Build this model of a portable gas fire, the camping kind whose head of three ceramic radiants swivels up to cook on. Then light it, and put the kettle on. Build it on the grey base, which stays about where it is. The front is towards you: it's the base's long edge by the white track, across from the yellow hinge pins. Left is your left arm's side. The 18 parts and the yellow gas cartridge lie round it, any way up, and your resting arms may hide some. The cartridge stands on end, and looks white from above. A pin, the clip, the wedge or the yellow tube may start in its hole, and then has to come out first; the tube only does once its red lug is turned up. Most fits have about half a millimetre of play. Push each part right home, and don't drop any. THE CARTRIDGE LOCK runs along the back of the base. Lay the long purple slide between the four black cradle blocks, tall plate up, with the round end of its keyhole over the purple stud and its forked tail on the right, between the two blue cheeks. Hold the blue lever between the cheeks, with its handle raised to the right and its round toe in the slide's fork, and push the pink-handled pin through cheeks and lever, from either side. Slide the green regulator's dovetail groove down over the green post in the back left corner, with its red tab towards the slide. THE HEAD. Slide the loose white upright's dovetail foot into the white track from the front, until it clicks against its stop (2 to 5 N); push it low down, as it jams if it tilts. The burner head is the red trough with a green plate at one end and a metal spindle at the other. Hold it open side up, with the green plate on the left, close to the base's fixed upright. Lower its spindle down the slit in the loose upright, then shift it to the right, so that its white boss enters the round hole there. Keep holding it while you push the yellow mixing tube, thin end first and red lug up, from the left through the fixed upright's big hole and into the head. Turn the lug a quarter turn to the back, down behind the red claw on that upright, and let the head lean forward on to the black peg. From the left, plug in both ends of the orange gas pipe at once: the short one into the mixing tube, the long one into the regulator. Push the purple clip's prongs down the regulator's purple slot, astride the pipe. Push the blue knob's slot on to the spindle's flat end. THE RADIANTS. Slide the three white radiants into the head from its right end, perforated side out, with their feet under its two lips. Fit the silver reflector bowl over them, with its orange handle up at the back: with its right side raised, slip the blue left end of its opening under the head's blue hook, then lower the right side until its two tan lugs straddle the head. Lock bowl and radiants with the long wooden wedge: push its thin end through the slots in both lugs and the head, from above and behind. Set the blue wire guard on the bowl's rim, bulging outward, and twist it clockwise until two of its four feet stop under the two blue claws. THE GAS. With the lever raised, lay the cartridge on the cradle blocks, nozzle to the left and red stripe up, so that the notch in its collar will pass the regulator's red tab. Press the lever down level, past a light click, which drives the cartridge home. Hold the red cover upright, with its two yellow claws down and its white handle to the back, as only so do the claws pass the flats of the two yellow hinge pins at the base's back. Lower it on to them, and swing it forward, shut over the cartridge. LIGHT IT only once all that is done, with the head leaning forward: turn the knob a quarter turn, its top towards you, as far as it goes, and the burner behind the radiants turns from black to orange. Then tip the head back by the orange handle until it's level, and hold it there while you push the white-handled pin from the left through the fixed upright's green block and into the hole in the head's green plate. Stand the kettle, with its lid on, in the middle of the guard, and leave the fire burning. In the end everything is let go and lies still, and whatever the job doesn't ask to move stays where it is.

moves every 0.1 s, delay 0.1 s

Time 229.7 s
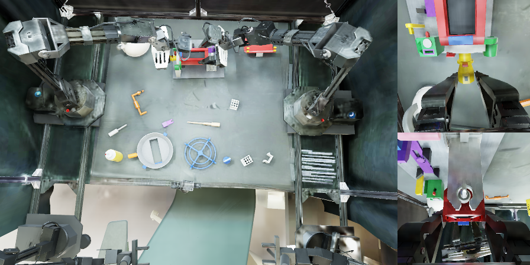C580 R500731368417556497503499400052 L468736368512599512504512401026

R495499498
R496499499
R496498498 L500502499
R496499499 L500502499
R496499498
R496499498 L500502499
R496499498
R496499498
R496499498
R496499498
R496499498
R496498498
R496498498
R496498498
R496498498
R496497498
R496497498
R496497498
R496497498
R496497498
R496497498
R496497498
R496497498
R496497498
R496497498
R496497498
R496497498
R496497498
R496497498 L500502499
R496497498 L501502499
R496497498 L501502499
R496497498 L502503499
R496497498 L502503499
R496497498 L503503500
R496497498 L503503500
R496497498 L503503500
R496497498 L503503500
R496497498 L503503500
R496497498 L503503500
R496497498 L503503500
R496497498 L503503500
R496497498 L503503500
R496497498 L503503500
R496497498 L503503500
R496497498 L503503500
R496497498 L503503500
R496497498 L503503500
R496497498 L503503500
R496497498 L503503500
R496497498 L503502500
R498498499 L503502500500501497490
R499498499 L502501500500502496490
R500497499501500500490 L502501500500503495490
R502498500 L500500500500502496490
R504498500 L499499500500502497490
R506497499
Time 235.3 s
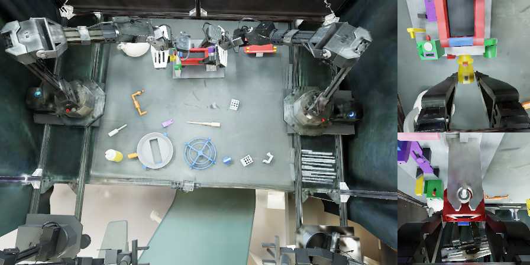C580 R500731368417556496503499400052 L469736368516598512501512401026

R507498500
R509497500
R509497501 L498501499
R508496503 L498500499
R508496504 L497500501
